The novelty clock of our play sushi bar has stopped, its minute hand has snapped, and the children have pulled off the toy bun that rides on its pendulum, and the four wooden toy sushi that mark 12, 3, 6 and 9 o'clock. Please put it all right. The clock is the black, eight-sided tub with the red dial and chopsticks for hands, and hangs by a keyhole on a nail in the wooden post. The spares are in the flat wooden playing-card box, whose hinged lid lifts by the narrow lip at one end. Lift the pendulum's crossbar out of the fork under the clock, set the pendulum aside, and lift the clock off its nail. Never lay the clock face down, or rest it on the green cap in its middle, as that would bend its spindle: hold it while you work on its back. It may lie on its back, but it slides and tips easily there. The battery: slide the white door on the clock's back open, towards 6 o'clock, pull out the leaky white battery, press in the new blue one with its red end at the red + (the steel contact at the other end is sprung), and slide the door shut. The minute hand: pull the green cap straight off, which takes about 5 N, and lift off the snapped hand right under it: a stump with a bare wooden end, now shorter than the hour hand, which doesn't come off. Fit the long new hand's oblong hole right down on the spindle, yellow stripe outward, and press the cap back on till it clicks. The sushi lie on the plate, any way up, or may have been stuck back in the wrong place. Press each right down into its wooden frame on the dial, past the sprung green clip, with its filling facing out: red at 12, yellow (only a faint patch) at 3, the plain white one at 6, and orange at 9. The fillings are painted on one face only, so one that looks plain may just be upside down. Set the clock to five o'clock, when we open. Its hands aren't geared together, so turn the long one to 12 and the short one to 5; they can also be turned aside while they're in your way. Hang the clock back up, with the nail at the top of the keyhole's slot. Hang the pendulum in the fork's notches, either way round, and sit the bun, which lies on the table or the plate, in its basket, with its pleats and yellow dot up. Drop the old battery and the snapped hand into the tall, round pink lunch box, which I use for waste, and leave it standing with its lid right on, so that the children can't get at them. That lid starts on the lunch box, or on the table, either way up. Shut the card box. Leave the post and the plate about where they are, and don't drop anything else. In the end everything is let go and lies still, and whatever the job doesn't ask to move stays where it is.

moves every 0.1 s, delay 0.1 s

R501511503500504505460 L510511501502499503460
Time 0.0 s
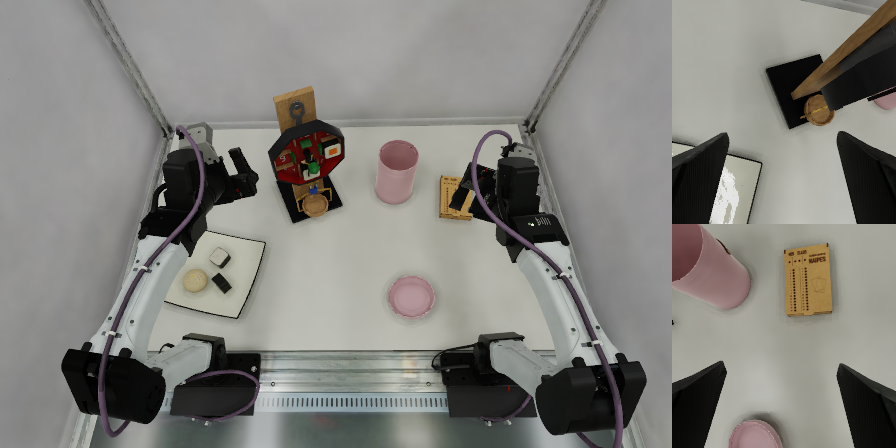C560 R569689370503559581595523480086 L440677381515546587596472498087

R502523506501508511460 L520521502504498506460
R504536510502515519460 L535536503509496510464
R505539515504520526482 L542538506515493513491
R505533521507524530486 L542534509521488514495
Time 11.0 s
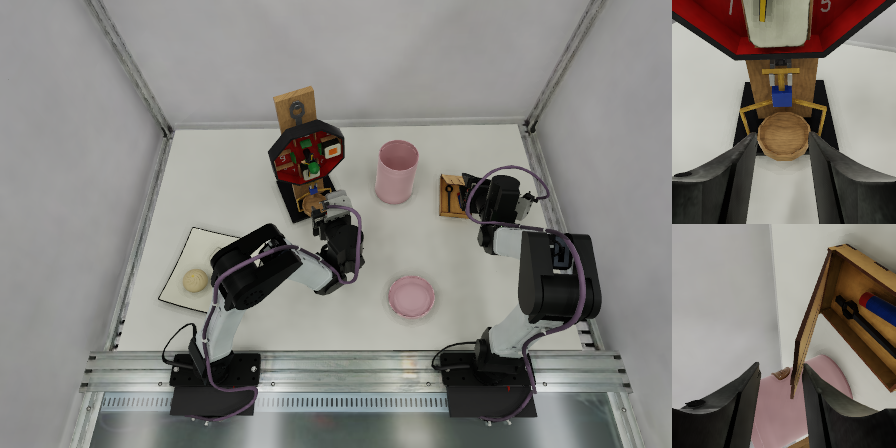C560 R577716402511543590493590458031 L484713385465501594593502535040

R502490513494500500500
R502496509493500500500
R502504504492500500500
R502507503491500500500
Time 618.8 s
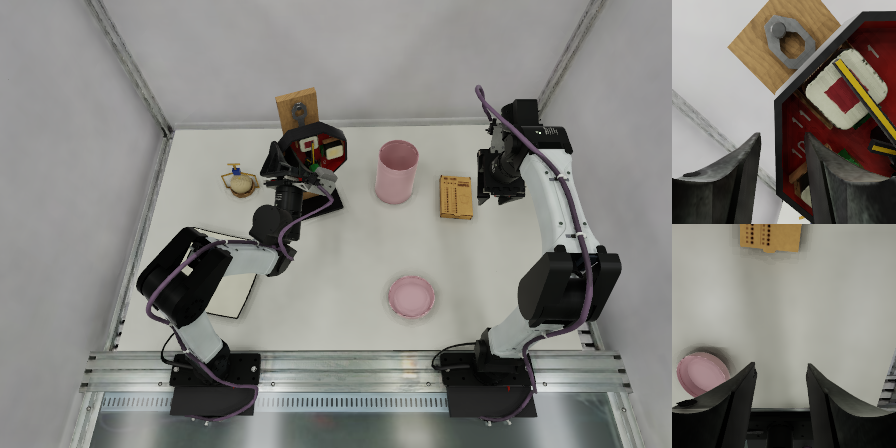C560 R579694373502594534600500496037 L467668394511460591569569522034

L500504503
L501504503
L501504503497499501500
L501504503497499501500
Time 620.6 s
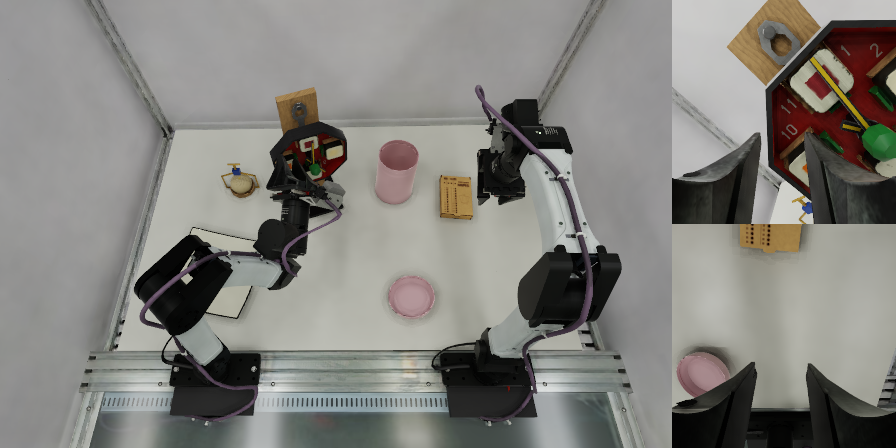C560 R579694373502594534600500496037 L471670385512462592569569520034

L461523475490503484500
L452530484488504479500
L449540497486504476500
L450549506484505477500
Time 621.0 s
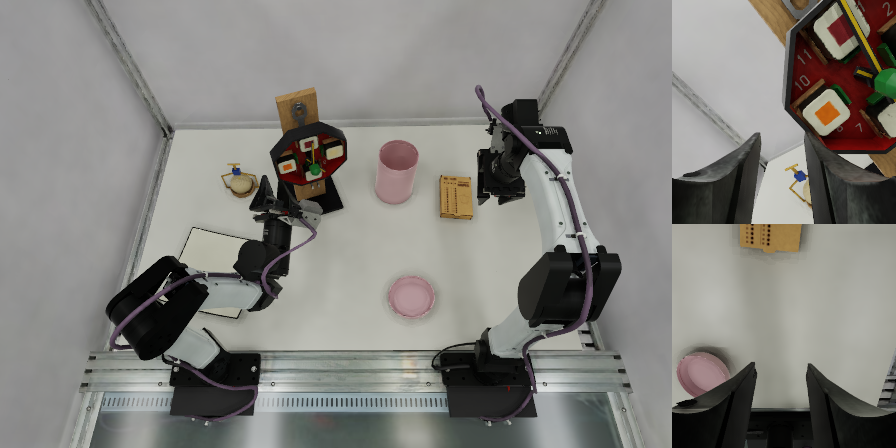C560 R579694373502594534600500496037 L456678376507468595580559514034

L458553514483508476500
L462554517483509475500
L466553523484509473500
L470554526484510472500
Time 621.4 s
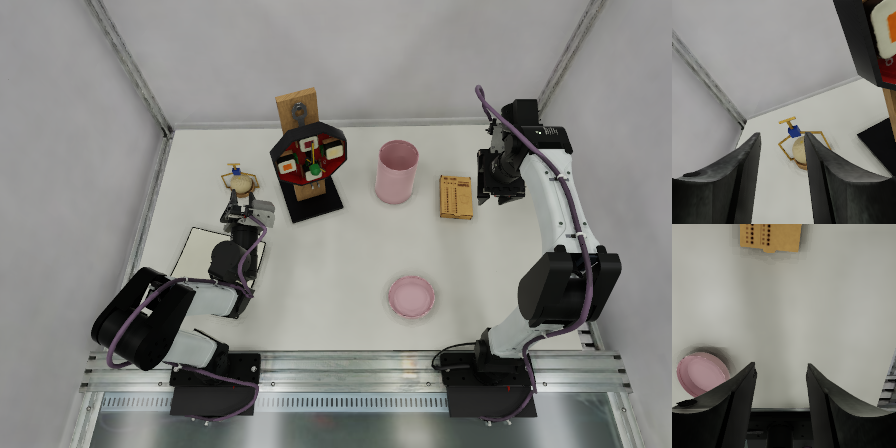C560 R579694373502594534600500496037 L437692380499480598591540509034

L475558533483510472500
L477555537485509471500
L484543545490507472500
L489532555495506473500
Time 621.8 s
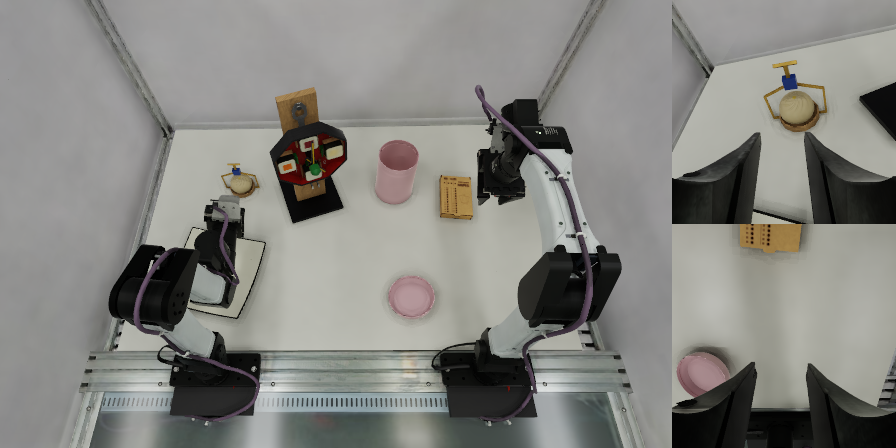C560 R579694373502594534600500496037 L424714389497502600598517503034

L498519556500505481500
L502513552502505488500
L505503535503504494500
L504495521503503497500
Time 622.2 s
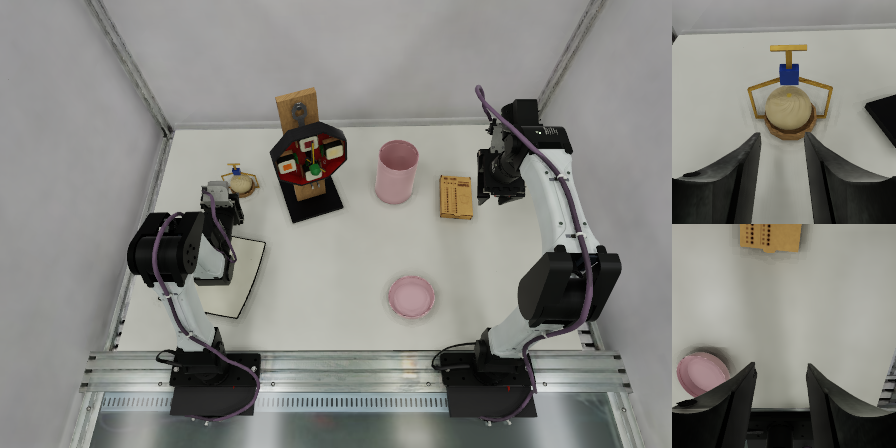C560 R579694373502594534600500496037 L423722402500505600600503500034

L501490511503502498500
L500489509503501499500
L500489509503501499500
L499489509503500499500
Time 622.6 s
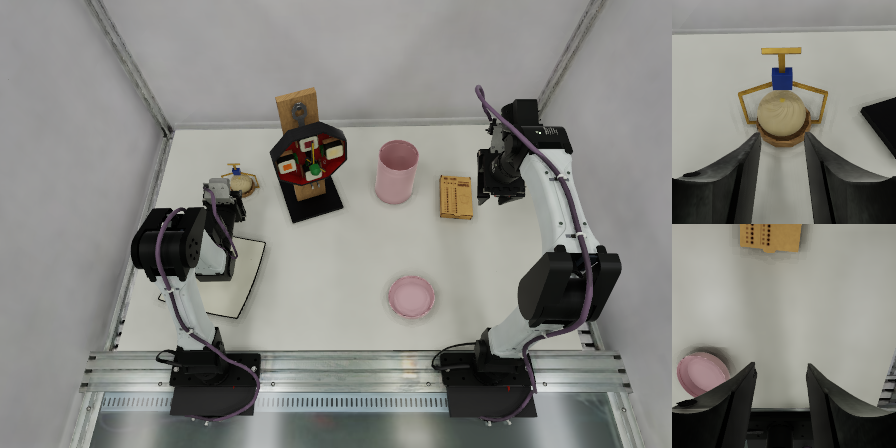C560 R579694373502594534600500496037 L424723404502505600600501498034

L499489509503500499500
L499489509503500500500
L499489509503500500500
L499489509503500500500
L499489509503500500500
L499489509503500500500
L499489509
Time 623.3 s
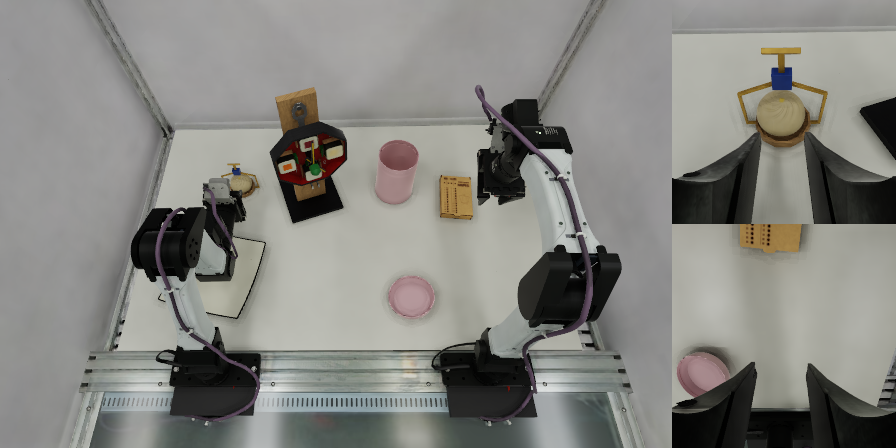C560 R579694373502594534600500496037 L424723404502505600600500498034

L499490508
L499494505
L499498502
hold
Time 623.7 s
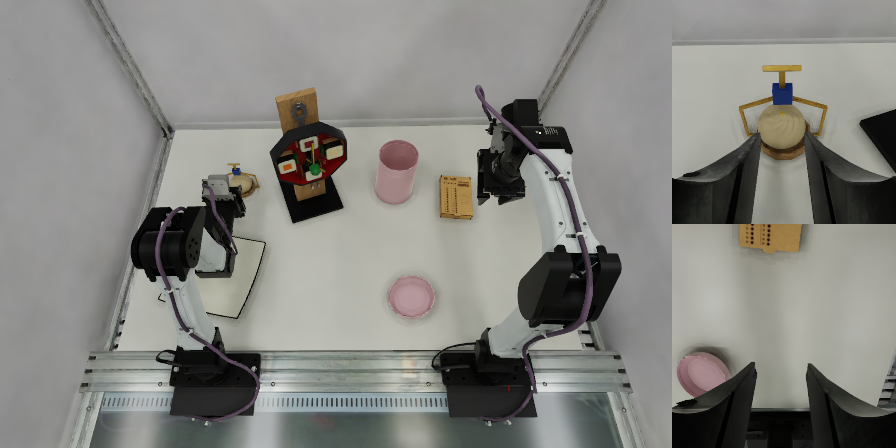C560 R579694373502594534600500496037 L424720406502502600600500498034

hold
L500501512499500500506
L500502521499500500506
L500503522499500500505
L500512519497500500500
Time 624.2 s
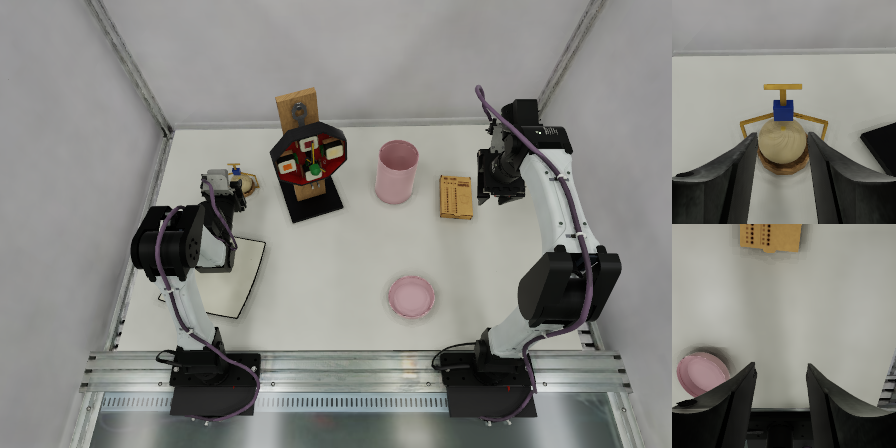C560 R579694373502594534600500496037 L424715411502496600600500498039

L501523514493500500500
L501523514493500500500
L501519511494500500500
L501518509495500500500
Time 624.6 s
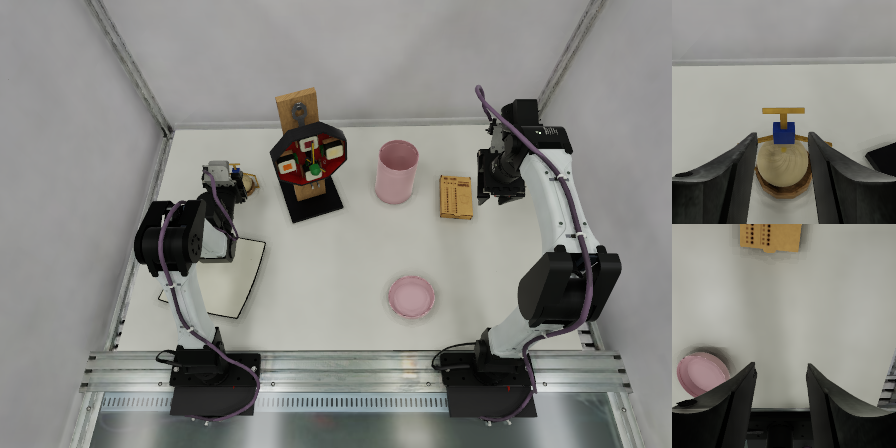C560 R579694373501594534600500496037 L424717416502498600600500498040

L502518508495500500500
L502519508495500500500
L502518508495500500500
L502517508495500500500
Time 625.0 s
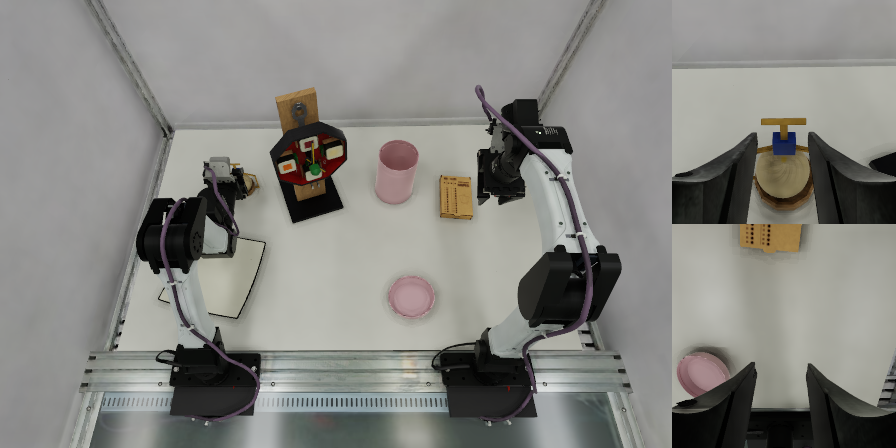C560 R579694373501594534600500496037 L424717419502498600600500498040

L502517505495500500500
L502517502495500500500
L502517499495500500500
L502517499495500500500
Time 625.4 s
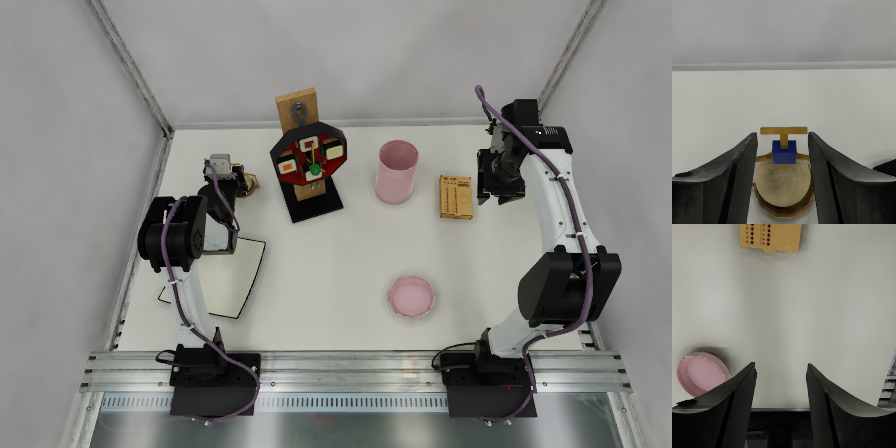C560 R579694373501594534600500496037 L424718420502498600600500498040

L502517499495500500500
L502516499495500500500
L502516499496500500500
L502516499496500500500
L502515499496500500500
L502515499496500500500
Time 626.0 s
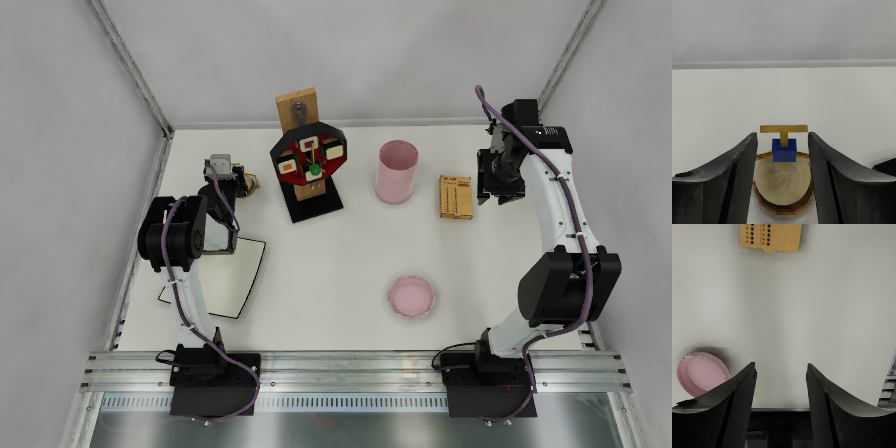C560 R579694373501594534600500496037 L424718420502499600600500498040

L502514499496500500500
L502514499496500500500
L502514499496500500500
L502514499496500500500
L502514499496500500500
L502513499496500500500
L502511499497500500500
L502506500
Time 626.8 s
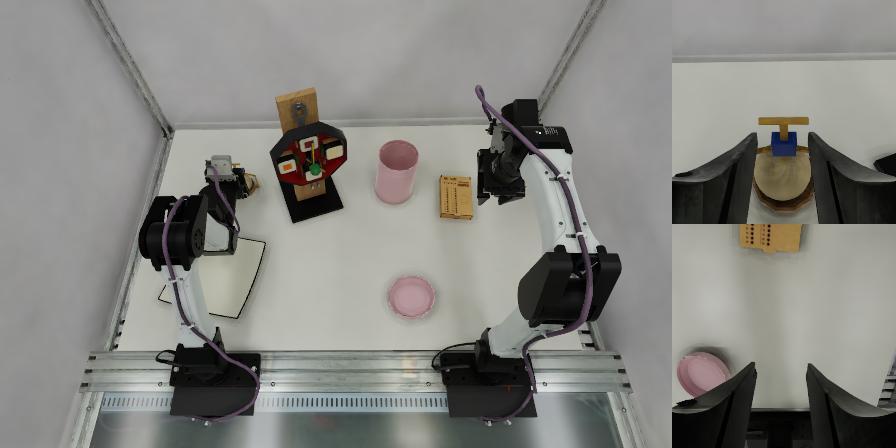C560 R579694373501594534600500496037 L424721420502502600600500498040

L502502500
L502501500
L502501500
L502501500
L502501500
L502501500
L502501500
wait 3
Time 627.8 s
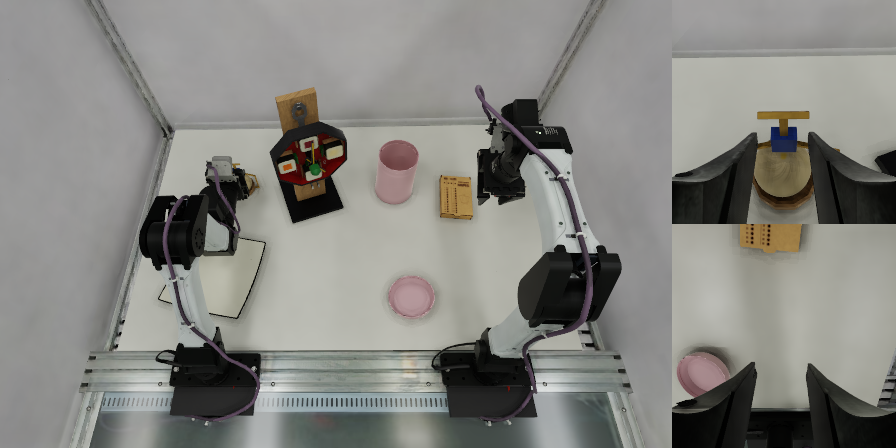C560 R579694373501594534600500496037 L424722420502502600600500498040

L499499500500500500492
L499499500500500500492
L499499500500500500484
L500499500500500500484
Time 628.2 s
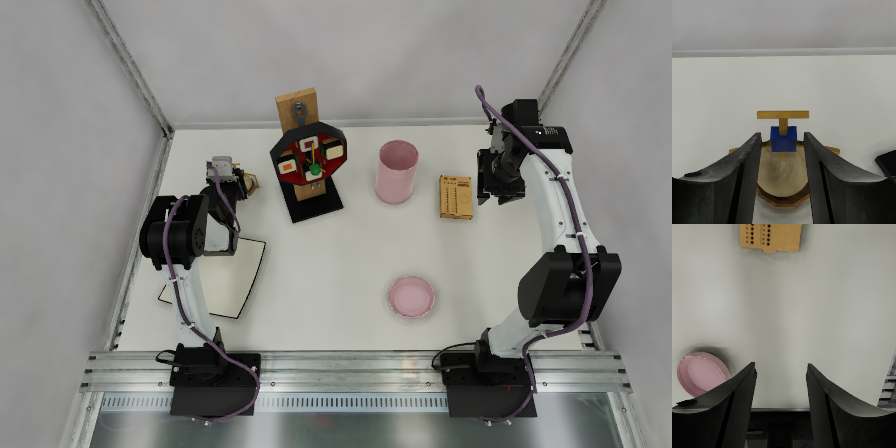C560 R579694373501594534600500496037 L424722420502502600600500498032

L500499500500500500484
L501501499500500500486
L501502499499500500487
L501502499499500500492
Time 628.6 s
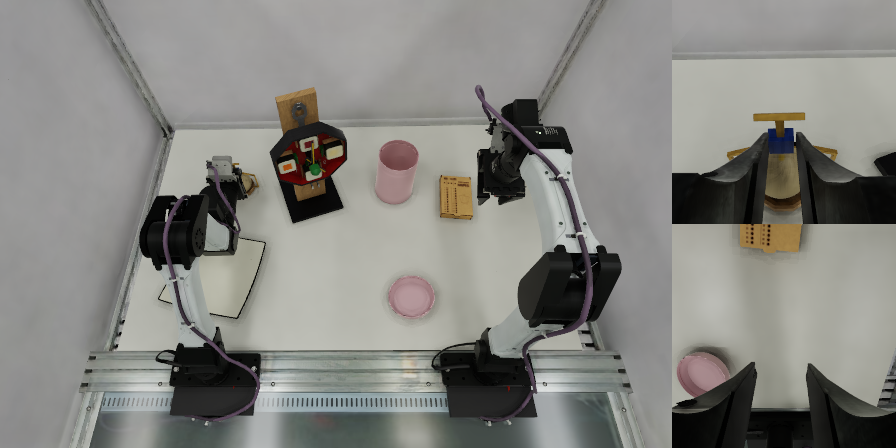C560 R579694373501594534600500496037 L424721420502502600600500498020

L500502499499500500492
L499502499499500500492
L499502499
hold
L501502499
L501502499
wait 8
L500491499502500500490
L500481500504500500490
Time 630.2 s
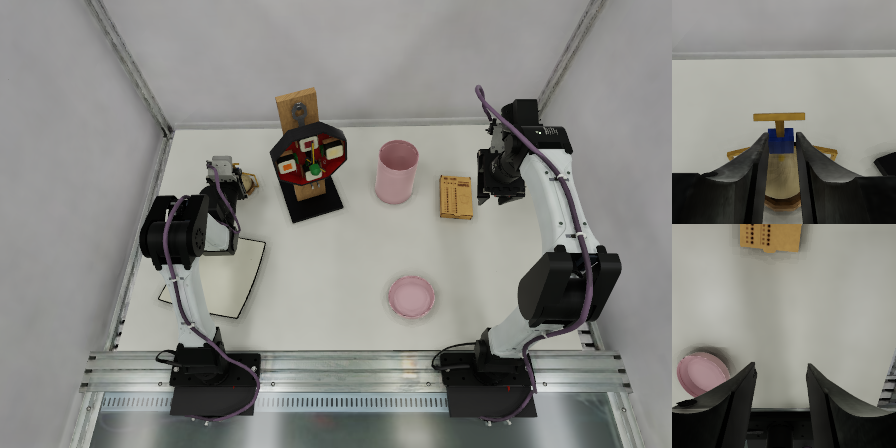C560 R579694373501594534600500496037 L424721420502502600600500498020

L500481500503500500490
L500481500503500500490
L500472499503500500490
L500463499504500500490
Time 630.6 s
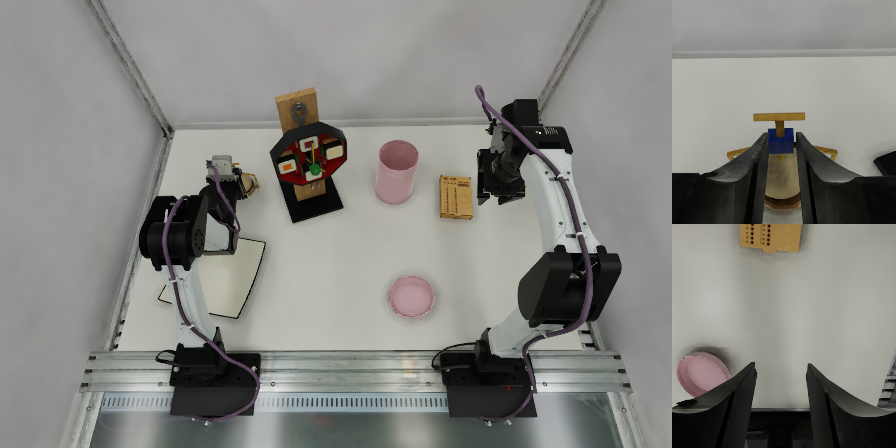C560 R579694373501594534600500496037 L424721420502503600600500498020

L503451491504499500490
L505440483506498500490
L515441465506496500490
L525451451506494500490
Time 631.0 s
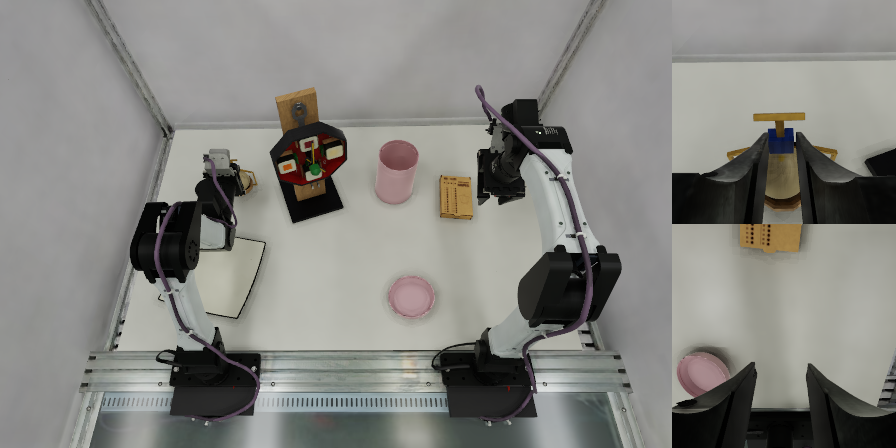C560 R579694373501594534600500496037 L425711417501504600600500499020

L536468442504492499490
L539480442503490499490
L539490446503487500490
L536495449503485500490
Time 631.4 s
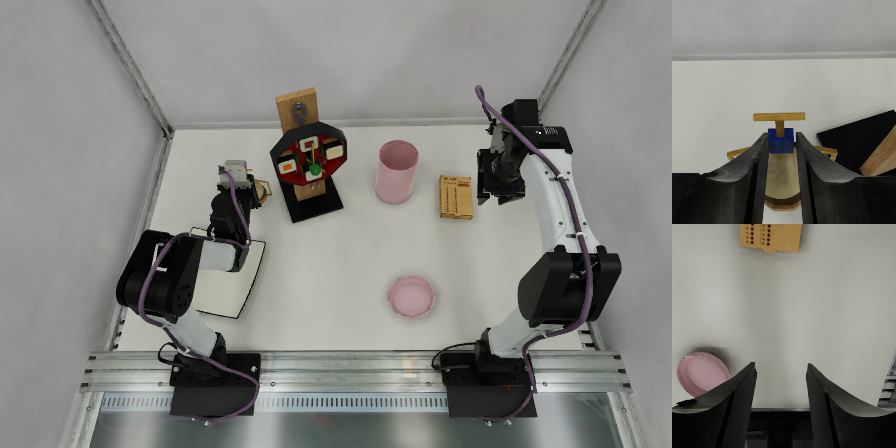C560 R579694373501594534600500496037 L442706399500505600600502500020

L535495452504483499490
L534491454505481499490
L535487458507480497490
L537488462508479496490
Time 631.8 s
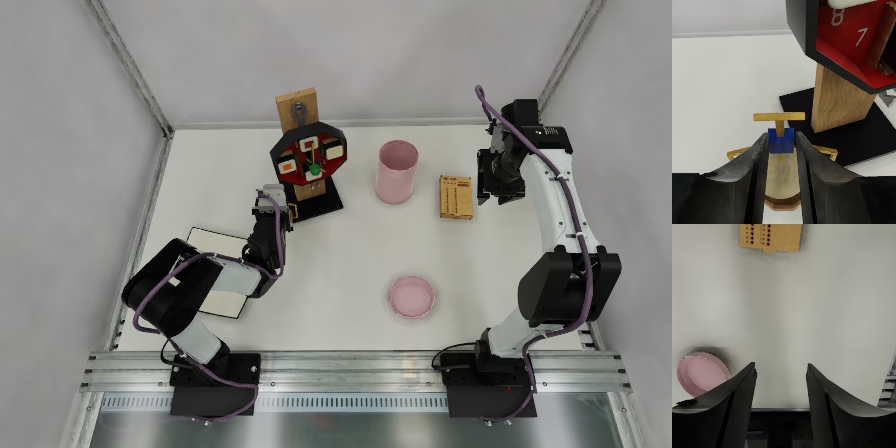C560 R579694373501594534600500496037 L458709385495507600600506505020

L542492471507478496490
L547493479507477495490
L545492496506477495490
L541494510505477495490
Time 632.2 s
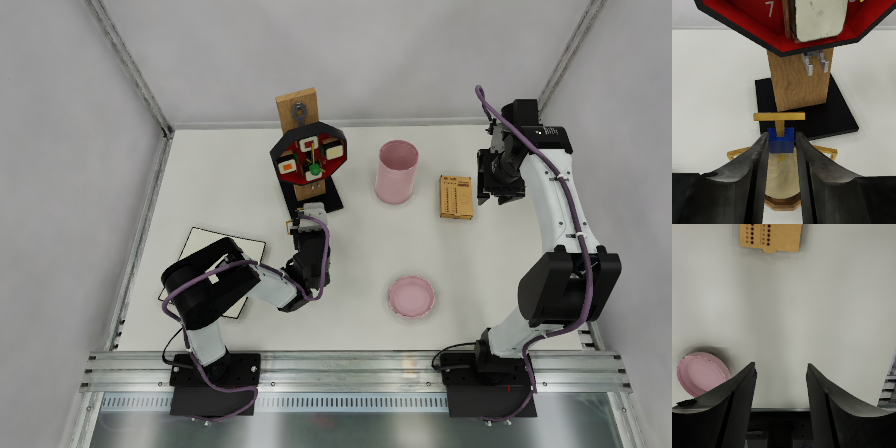C560 R579694373501594534600500496037 L480710376482503598598506518020

L517498524503482497490
L496503531501486499490
L484504522500492502490
L485501515500494501490
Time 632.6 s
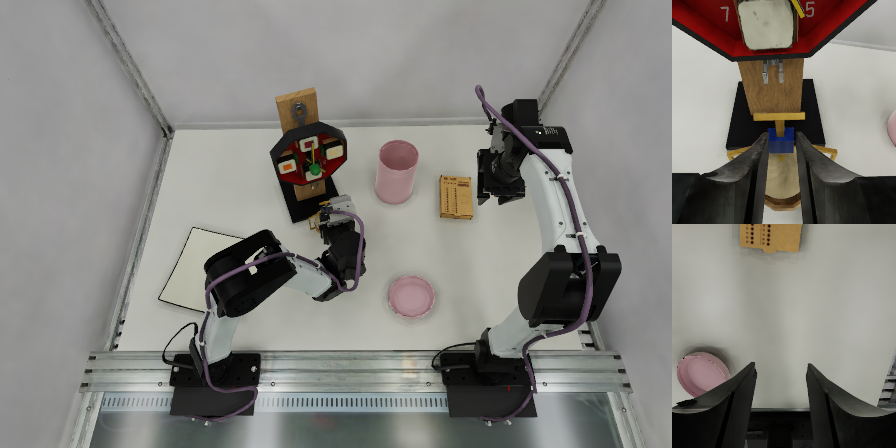C560 R579694373501594534600500496037 L486711382470501595595502530020

L494498507
L500495503
L500495503
L501495503
L500495503
L500495503
L500495502
L500495503
L501495503
L501495503
L500495503
L500496502
L500496502
L500496502
L500496502
L500496502
L500496502
L500496502
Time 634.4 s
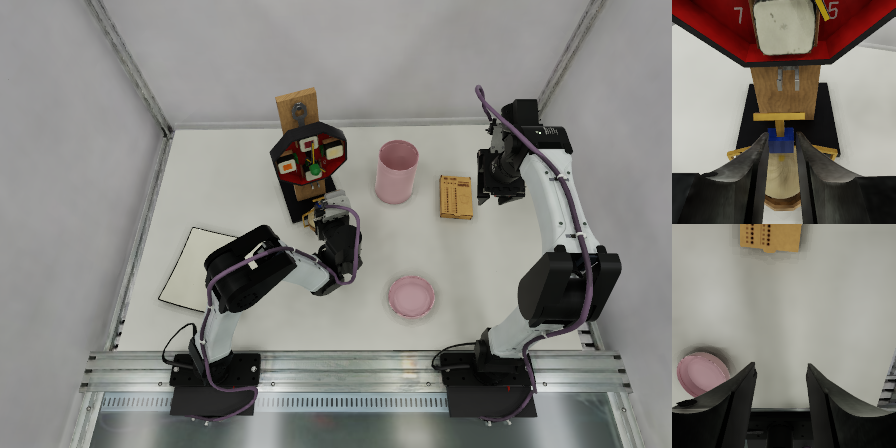C560 R579694373501594534600500496037 L483711384467501594594503533020

L500497502
L499498502
hold
hold
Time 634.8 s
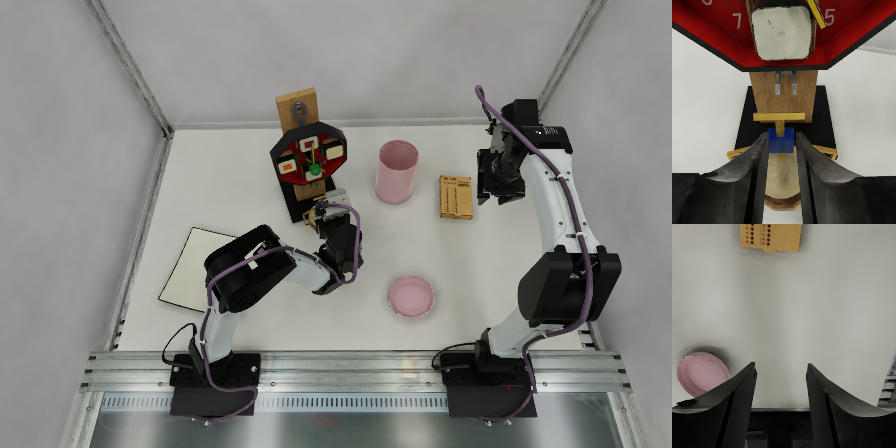C560 R579694373501594534600500496037 L484710384467500594594502533020

hold
L498502508
L497503513500500500490
L496504515
L497504515
L500503513500504500490
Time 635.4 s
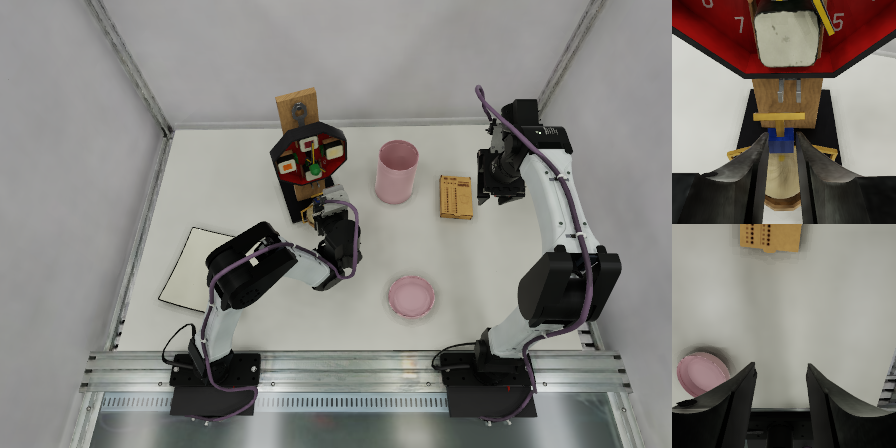C560 R579694373501594534600500496037 L482711388464500593593502536020

L503502512500505500490
L503502510500505500490
L503502510500504500490
L502502510500503500490
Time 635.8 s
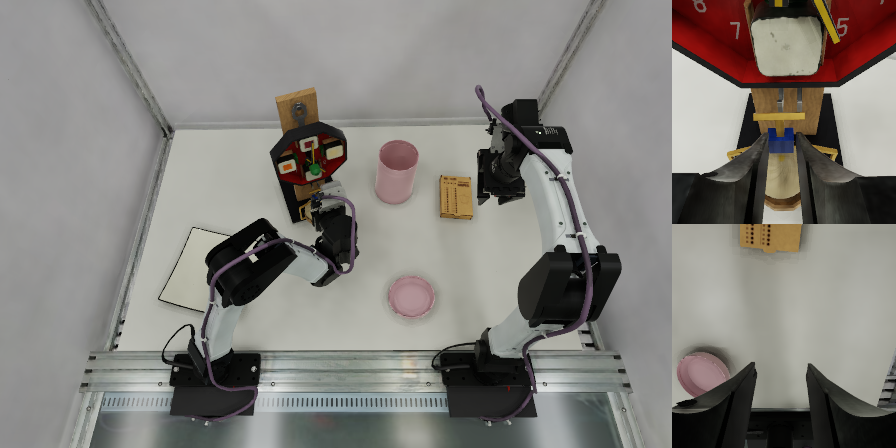C560 R579694373501594534600500496037 L481712390465500594594502535020

L501501511
L501501508
L502501505
L504502503
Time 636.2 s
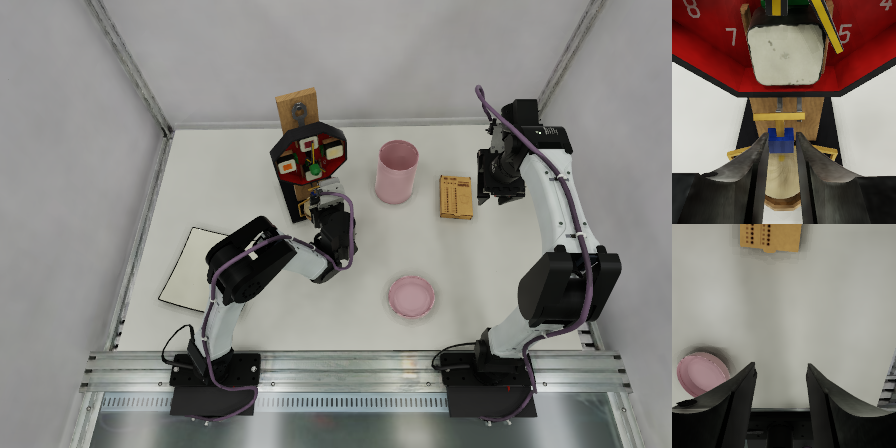C560 R579694373501594534600500496037 L480712393465500594594502535020

L505501502500503500490
L504501502
L504501502
L504501502
L504501502
L504501502
L504500502
L504500502
L503500501
L503500501
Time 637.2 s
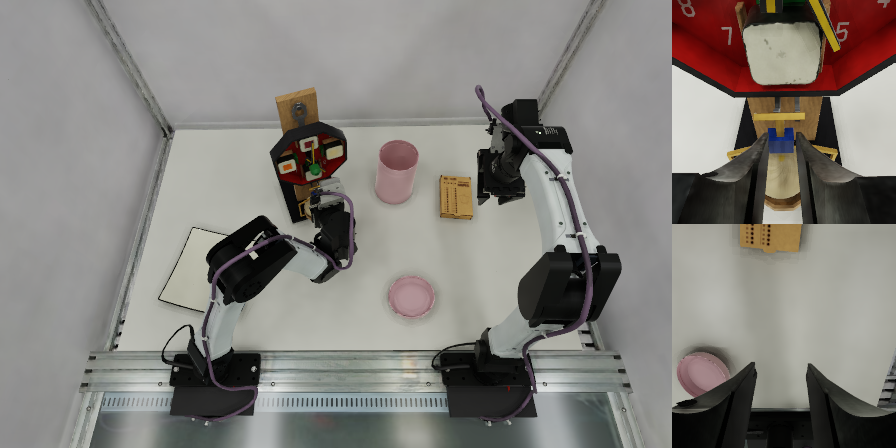C560 R579694373501594534600500496037 L481712393466500594594502534020

L502500501
L502500501
L502500501
L502500501
L502500501
L502500501
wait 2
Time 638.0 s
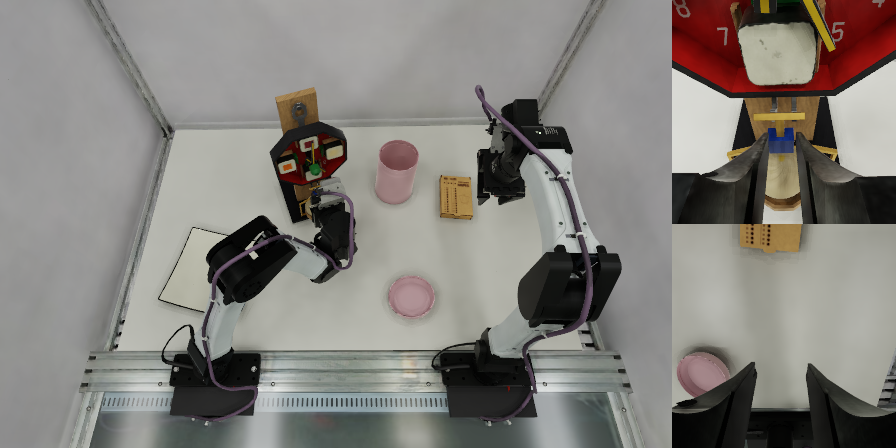C560 R579694373501594534600500496037 L481712393467500594594502533020

hold
hold
L500499501
L501499502500501500490
L501498502
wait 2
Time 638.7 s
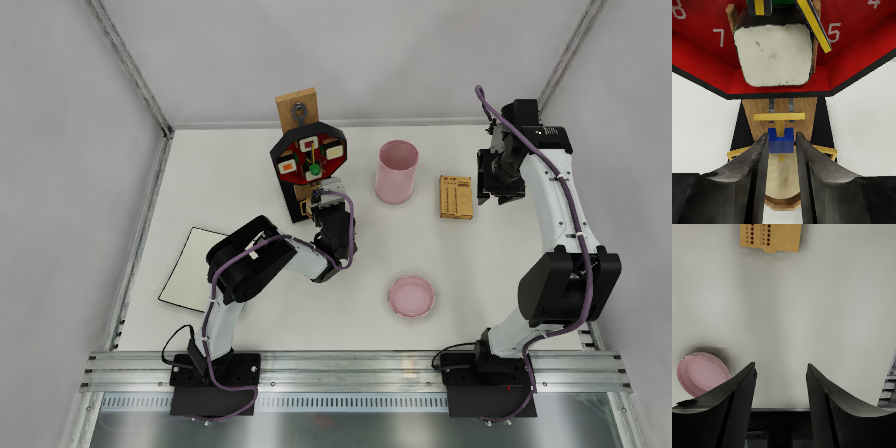C560 R579694373501594534600500496037 L482712393468500595595502532020

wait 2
L499499502
L498499504
L497499506
L497500507
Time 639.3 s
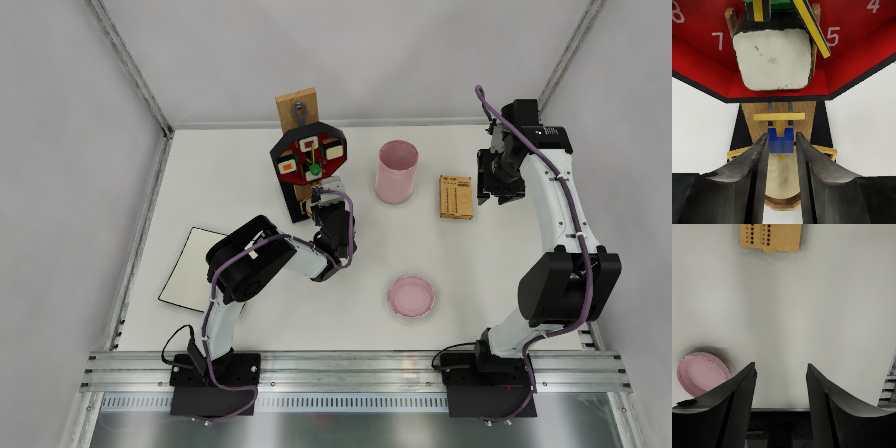C560 R579694373501594534600500496037 L481711394468500595595501532020

L497501507
L497502509
L496504510
L496506511
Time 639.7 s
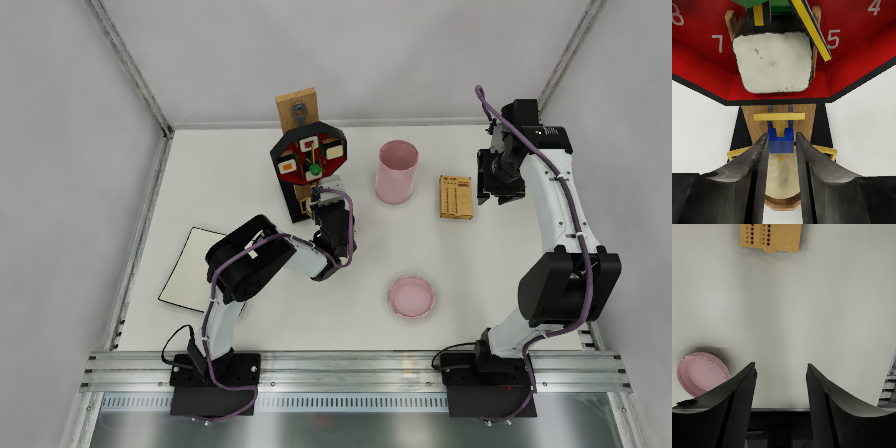C560 R579694373501594534600500496037 L482711395468500595595502532020

L495507512
L494509511
L494510510
L496510506
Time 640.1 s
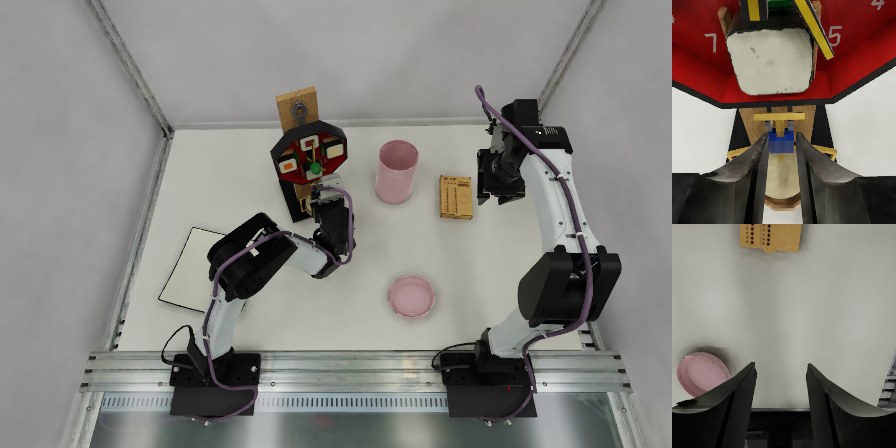C560 R579694373501594534600500496037 L481713397468500595595503532020

L502506501
L504502500
L503501499
L503501499
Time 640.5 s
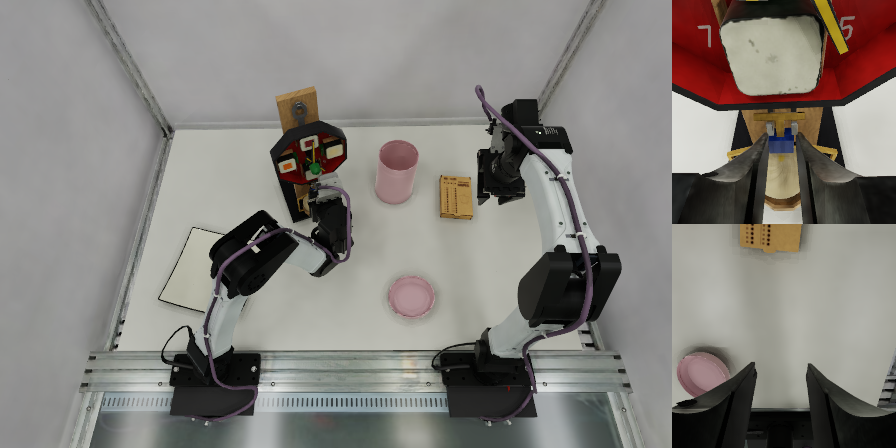C560 R579694373501594534600500496037 L480715398468501595595504532020

L502501499
L502501499
L502501499
L502501499
L502501499
L502501499
L502501498
L502501498
L502501498
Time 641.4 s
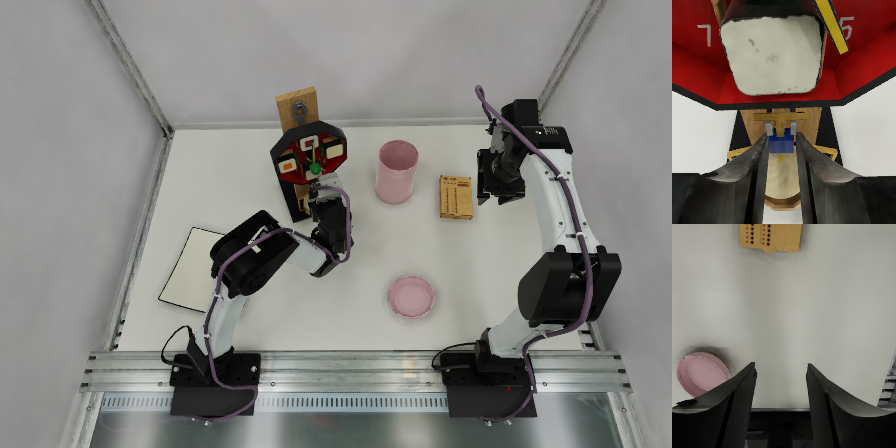C560 R579694373501594534600500496037 L480715398468500595595502532020

L501501498
L501501498499501500531
L501501499499501500531
L501501499499501500526
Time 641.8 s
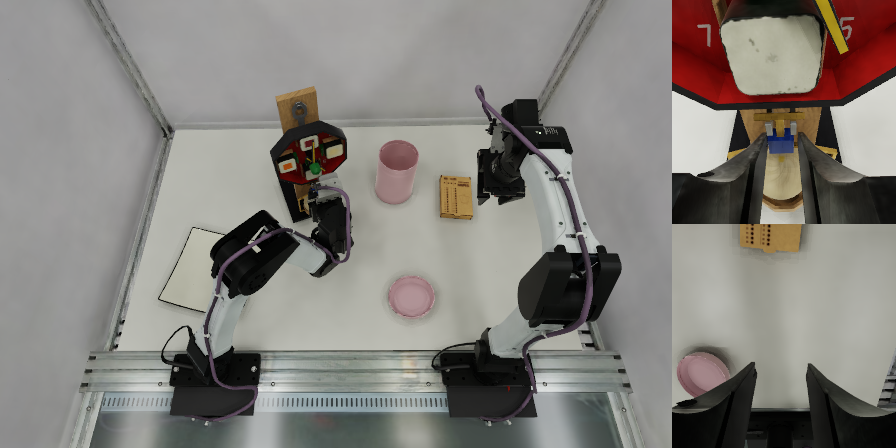C560 R579694373501594534600500496037 L480715398468500595595502532048

L501501498
L501501498
L500501498
L501501498
L500501498
L500501498
L500501498
L500501498
L499495490
L497489482
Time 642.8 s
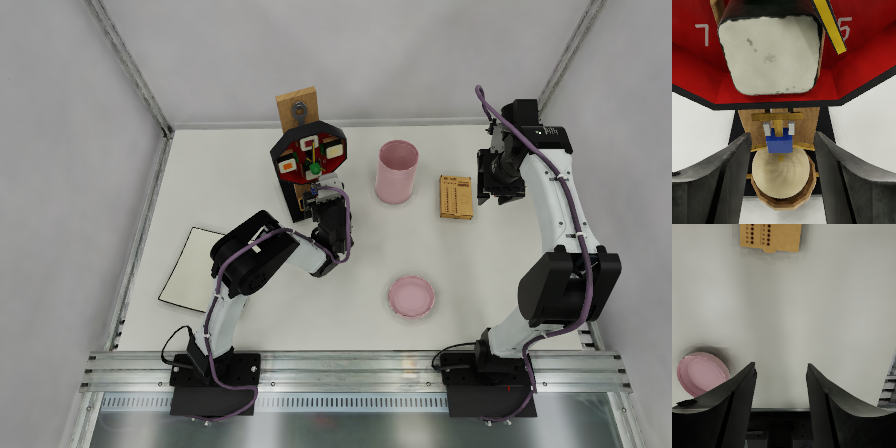C560 R579694373501594534600500496037 L480715399469500595595501531050

L500488472
L503486465
L503487472
L501491474500497500500
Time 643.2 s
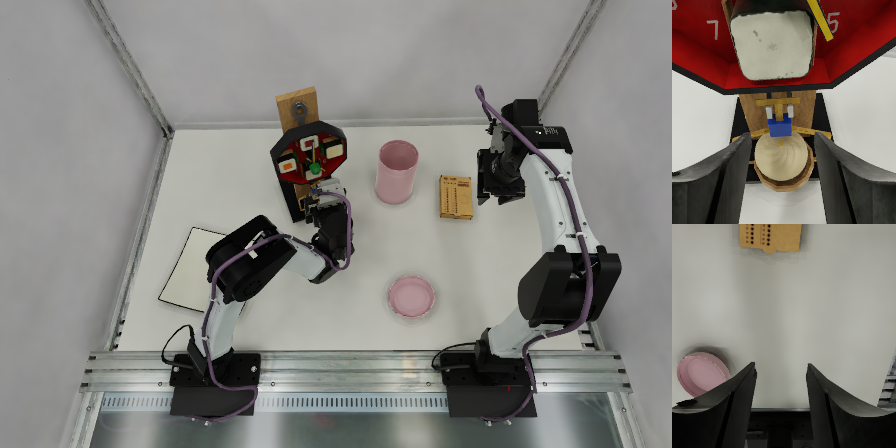C560 R579694373501594534600500496037 L484712391472500596596502528050

L497493477500496501500
L496493477500495501500
L494491481500495500500
L497490482500496500500
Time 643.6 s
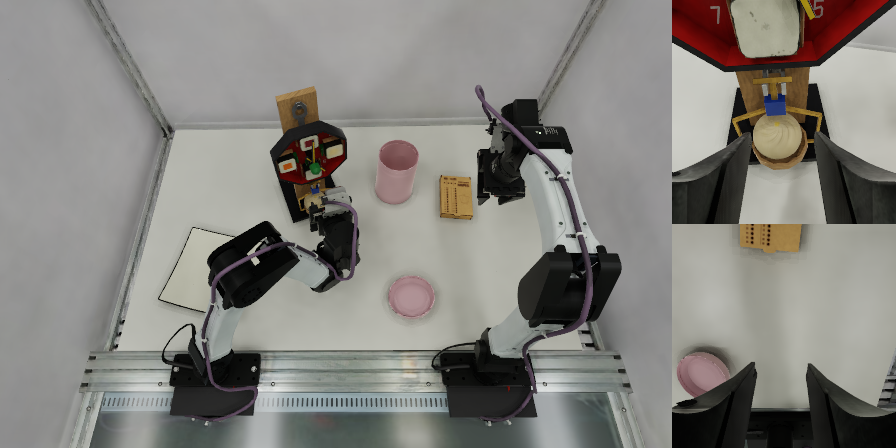C560 R579694373501594534600500496037 L485713387472501596596502528050

L495491484500496500500
L495493485500497501500
L495495485499497501500
L496495485499497501500
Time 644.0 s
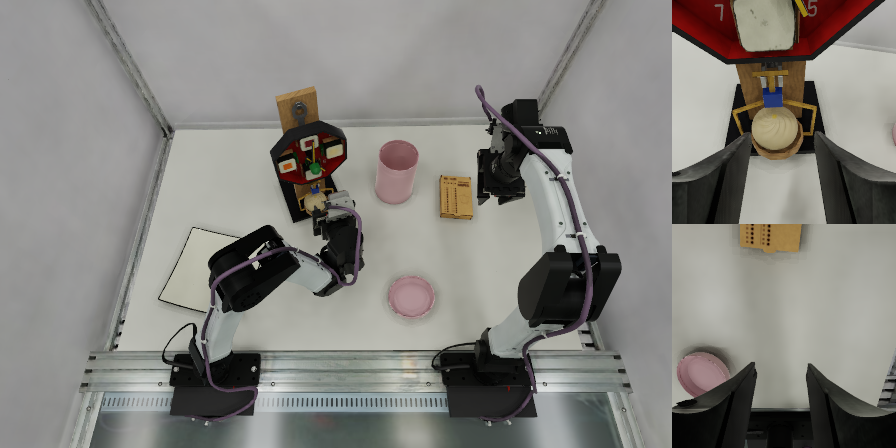C560 R579694373501594534600500496037 L487712384471500596596501529050

L495494486500497501500
L495494486499497502500
L494495489499497502500
L492495491499497502500
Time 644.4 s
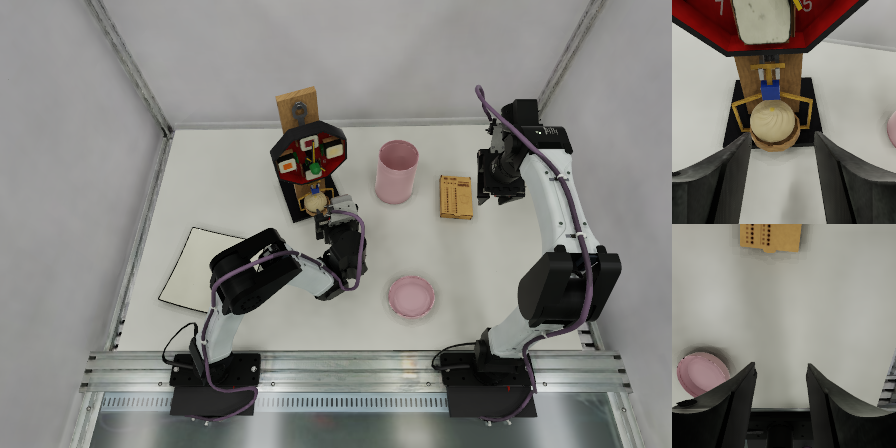C560 R579694373501594534600500496037 L488712381471500596596501529050

L491495493499497502500
L491495494499497502500
L491495494499497502500
L492495494499498502500
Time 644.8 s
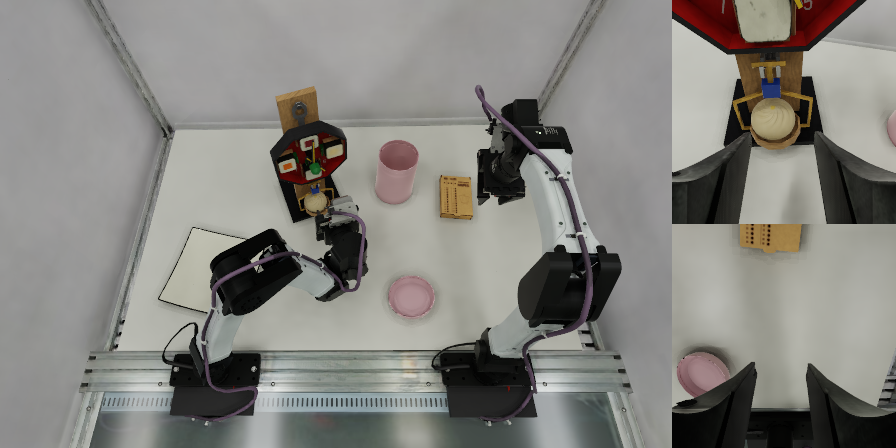C560 R579694373501594534600500496037 L488712381470500595595501530050

L492495495
L492495495
L492495495499498502500
L491495494499497502500
L491495494499497502500
L491495494499497502500
L492495495499498502500
L499497489497504504476
L507500485495509507476
L516505479491518510482
L524508477487526512500
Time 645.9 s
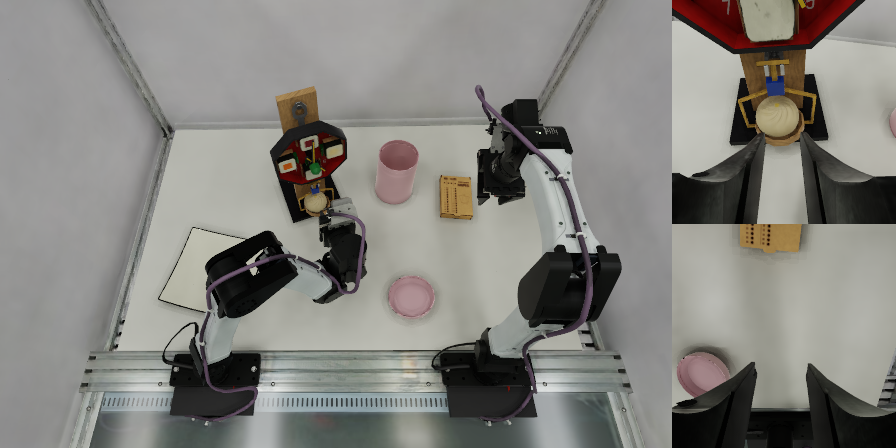C560 R579694373501594534600500496037 L489711378475502597597505525026

L527511477482530512500
L528512477479532512500
L529515475476531512500
L529521472473531513500
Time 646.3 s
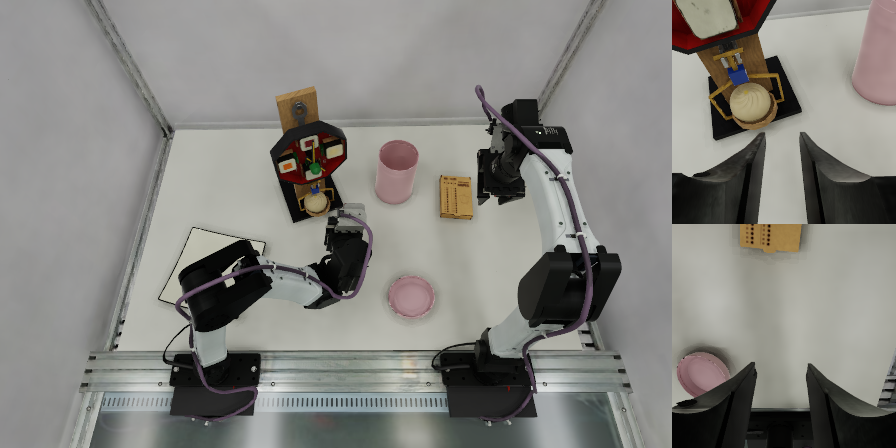C560 R579694373501594534600500496037 L496710373499513599599513499026

L529524469469529513500
L531520469468528511500
L531514467466525509500
L529512465465523508500
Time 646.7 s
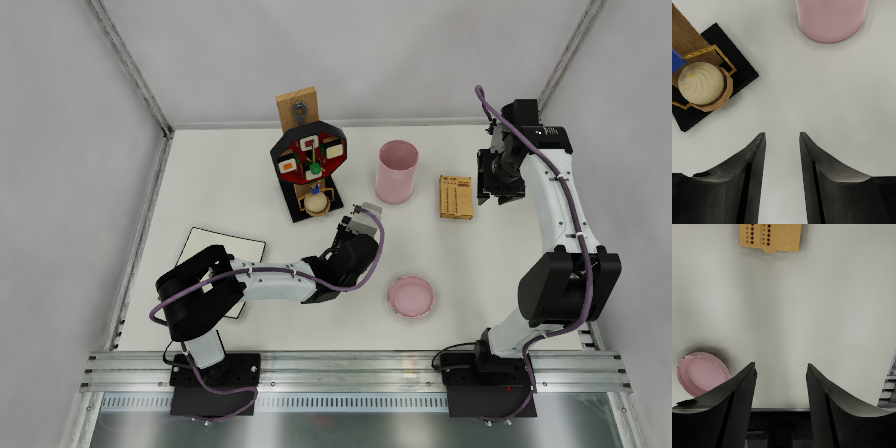C560 R579694373501594534600500496037 L507715365526542587592518464026

L527513463463521508500
L525514461462519508500
L525519459460517509500
L522527459458514511500
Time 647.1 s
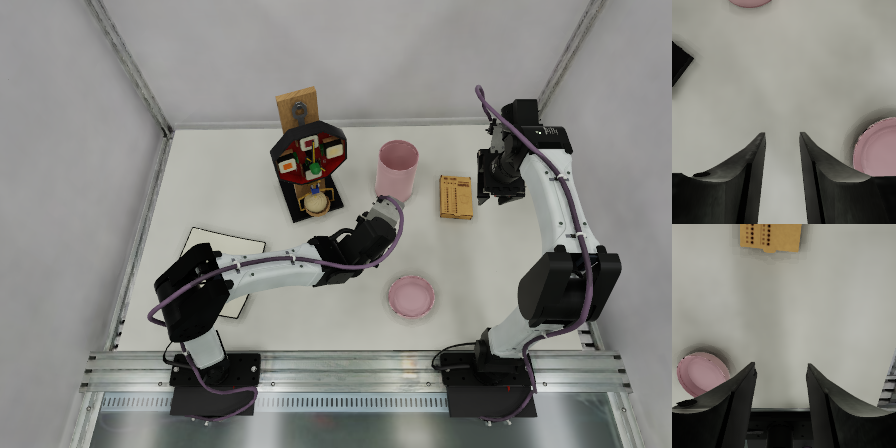C560 R579694373501594534600500496037 L519712356540566563581506442026

L519533458457512513500
L515533458456509513500
L509536466465506511500
L504539473473503509500
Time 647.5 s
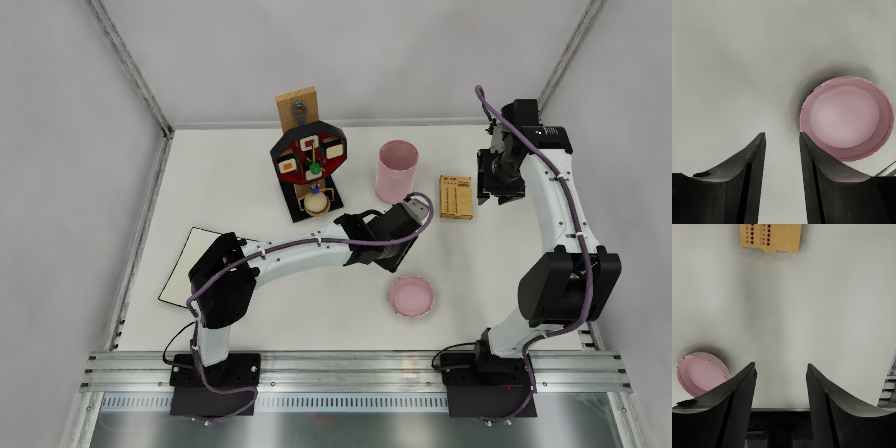C560 R579694373501594534600500496037 L528719347539587531574490434026

L496532481482501507500
L495520490489499505500
L498508497494499502500
L499502501497498501500
